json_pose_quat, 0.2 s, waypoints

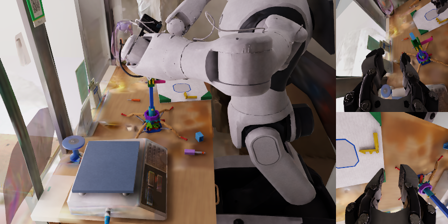R 244 -249 144, -26 22 -94, -19 94 28, 30. L 419 77 402, 22 -89 -40, -86 1 -50, 29. Camera 245 1013 825, 6 -81 -58, -100 -7 0
{"right": {"position": [0.244, -0.249, 0.144], "rotation": [0.118, 0.112, -0.978, -0.128], "gripper": 0.030}, "left": {"position": [0.419, 0.077, 0.402], "rotation": [0.201, 0.482, -0.682, 0.512], "gripper": 0.029}}

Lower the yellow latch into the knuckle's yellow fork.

{"right": {"position": [0.232, -0.262, 0.115], "rotation": [0.115, 0.106, -0.984, -0.086], "gripper": 0.031}, "left": {"rotation": [0.200, 0.483, -0.682, 0.512], "gripper": 0.027}}
